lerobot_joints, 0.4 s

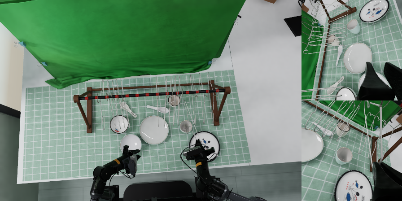R joints 60 56 -44 -56 66 49, 248 -207 254, 83 -8 -56, 22 -87 44, 2. L joints -17 58 -49 -45 54 102, 210 105 242, 36 -68 -64, -87 0 -49, 25. Camera 165 41 1524, 24 -2 -97, -7 -100 0
{"right_j1.pos": 59.8, "right_j2.pos": 55.6, "right_j3.pos": -43.8, "right_j4.pos": -56.4, "right_j5.pos": 65.9, "right_j6.pos": 49.0, "right_grip.pos": 2, "left_j1.pos": -16.7, "left_j2.pos": 57.6, "left_j3.pos": -48.7, "left_j4.pos": -44.9, "left_j5.pos": 53.9, "left_j6.pos": 102.2, "left_grip.pos": 25}

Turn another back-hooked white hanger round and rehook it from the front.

{"right_j1.pos": 44.5, "right_j2.pos": 47.0, "right_j3.pos": -45.4, "right_j4.pos": -23.4, "right_j5.pos": 47.8, "right_j6.pos": -10.2, "right_grip.pos": 0, "left_j1.pos": -16.7, "left_j2.pos": 57.6, "left_j3.pos": -48.7, "left_j4.pos": -44.9, "left_j5.pos": 53.9, "left_j6.pos": 102.2, "left_grip.pos": 26}
